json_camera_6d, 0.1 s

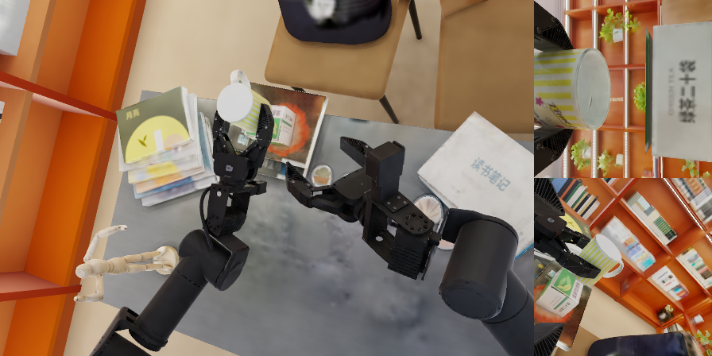R 77 -52 790, -52 -57 64, 85 -40 34, 108. L -40 -153 918, 18 -98 -7, -89 -19 42, 77. Camera 1022, -40 -13 -91
{"right": {"position": [0.077, -0.052, 0.790], "rotation": [-0.062, -0.718, -0.693, 0.853, -0.399, 0.337], "gripper": 0.108}, "left": {"position": [-0.040, -0.153, 0.918], "rotation": [0.425, 0.008, 0.905, -0.888, -0.192, 0.418], "gripper": 0.077}}

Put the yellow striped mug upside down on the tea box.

{"right": {"position": [0.077, -0.052, 0.790], "rotation": [-0.062, -0.719, -0.693, 0.853, -0.398, 0.337], "gripper": 0.108}, "left": {"position": [-0.038, -0.152, 0.923], "rotation": [0.425, 0.007, 0.905, -0.888, -0.192, 0.419], "gripper": 0.036}}
